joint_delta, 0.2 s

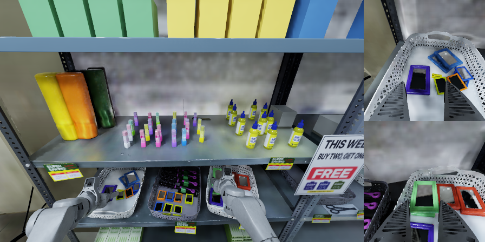R joints -51 -3 -10 -98 19 -40 -25, 659 -200 64, 80 -10 -60, -15 -99 -2, 74. L joints 61 13 -16 -110 -12 56 -5, 569 414 57, 71 10 -69, 14 -99 0, 95. Base. Camera 54 23 749, 89 0 -45, 0 -100 0

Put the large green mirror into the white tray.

R416424522381519491571489 L500500500500500500500502
